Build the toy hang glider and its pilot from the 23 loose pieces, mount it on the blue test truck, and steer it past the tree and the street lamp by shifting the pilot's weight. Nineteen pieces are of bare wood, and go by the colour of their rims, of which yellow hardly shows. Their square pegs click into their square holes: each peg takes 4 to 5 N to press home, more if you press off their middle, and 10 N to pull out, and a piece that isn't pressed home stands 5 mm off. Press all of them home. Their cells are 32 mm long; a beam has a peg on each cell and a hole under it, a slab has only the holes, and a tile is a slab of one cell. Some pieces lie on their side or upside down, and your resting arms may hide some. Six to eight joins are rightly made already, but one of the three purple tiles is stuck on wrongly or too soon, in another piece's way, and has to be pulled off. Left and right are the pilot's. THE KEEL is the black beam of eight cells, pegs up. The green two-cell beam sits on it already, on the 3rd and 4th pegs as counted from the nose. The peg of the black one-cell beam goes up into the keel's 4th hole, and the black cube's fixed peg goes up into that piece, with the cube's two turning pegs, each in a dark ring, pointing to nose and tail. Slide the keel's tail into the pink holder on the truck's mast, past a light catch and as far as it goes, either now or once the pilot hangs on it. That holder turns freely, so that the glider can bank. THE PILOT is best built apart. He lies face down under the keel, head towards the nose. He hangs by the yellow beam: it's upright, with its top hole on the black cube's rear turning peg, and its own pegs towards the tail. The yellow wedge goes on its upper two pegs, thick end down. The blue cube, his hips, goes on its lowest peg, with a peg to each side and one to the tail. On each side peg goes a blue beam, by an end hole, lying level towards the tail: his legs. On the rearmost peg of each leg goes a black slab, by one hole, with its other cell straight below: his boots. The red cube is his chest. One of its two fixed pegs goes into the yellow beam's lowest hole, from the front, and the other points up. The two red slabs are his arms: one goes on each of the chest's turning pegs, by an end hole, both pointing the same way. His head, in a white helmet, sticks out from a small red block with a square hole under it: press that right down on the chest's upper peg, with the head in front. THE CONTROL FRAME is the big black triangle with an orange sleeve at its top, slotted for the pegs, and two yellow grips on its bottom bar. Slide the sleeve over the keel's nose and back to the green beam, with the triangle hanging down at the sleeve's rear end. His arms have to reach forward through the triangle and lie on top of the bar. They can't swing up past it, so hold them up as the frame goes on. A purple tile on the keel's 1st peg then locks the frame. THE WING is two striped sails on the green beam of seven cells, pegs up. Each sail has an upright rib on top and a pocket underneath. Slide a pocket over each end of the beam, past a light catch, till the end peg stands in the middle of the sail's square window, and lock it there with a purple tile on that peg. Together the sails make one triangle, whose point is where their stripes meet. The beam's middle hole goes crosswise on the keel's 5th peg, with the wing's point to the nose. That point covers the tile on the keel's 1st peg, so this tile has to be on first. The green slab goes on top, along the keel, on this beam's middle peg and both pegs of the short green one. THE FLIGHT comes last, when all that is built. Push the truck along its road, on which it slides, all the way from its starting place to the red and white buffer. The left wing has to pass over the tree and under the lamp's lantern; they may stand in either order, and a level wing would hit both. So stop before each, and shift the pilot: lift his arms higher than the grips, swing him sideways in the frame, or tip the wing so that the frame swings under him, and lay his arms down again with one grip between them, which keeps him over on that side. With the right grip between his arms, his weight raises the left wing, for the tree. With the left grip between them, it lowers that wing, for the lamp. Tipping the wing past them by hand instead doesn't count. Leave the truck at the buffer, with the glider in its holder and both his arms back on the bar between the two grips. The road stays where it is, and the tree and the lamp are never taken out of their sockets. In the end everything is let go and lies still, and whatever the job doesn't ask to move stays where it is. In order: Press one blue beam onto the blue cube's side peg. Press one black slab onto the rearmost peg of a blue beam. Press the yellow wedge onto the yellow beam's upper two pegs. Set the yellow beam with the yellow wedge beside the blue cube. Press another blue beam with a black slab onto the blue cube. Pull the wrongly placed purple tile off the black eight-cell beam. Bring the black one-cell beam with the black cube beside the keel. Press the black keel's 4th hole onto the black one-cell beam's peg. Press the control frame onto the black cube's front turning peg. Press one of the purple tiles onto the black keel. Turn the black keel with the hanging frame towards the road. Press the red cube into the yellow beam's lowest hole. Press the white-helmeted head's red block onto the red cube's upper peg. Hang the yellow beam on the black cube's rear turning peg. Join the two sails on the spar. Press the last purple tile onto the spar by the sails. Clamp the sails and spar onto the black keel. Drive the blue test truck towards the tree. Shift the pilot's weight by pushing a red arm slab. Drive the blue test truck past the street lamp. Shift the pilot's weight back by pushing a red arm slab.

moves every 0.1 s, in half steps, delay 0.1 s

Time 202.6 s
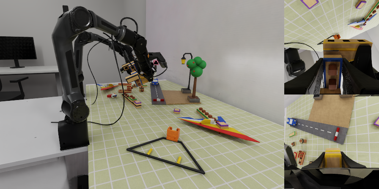C517 R508541457527576559528552419031 L490538459530552420592461509031

L491496512
L492498508
L492500506
L494502504
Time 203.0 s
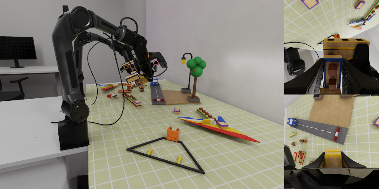C517 R508541457527576559528552419031 L490537460530552420592461509031

L494502504
L494502504
L494502504
L494502504
